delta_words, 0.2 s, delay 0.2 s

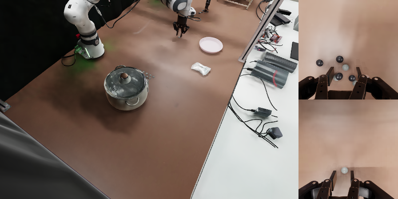R 255 827 1180, -1 100 -1, 83 0 -55, 34. L 554 828 1578, 0 100 0, -34 0 -94, 53. Camera 855, 0 84 54, 100 0 0

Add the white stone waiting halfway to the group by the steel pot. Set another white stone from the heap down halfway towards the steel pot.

R right 2 down 15 away 2 tipaway 0 close 1 L down 14 away 1 tipaway 0 close 1
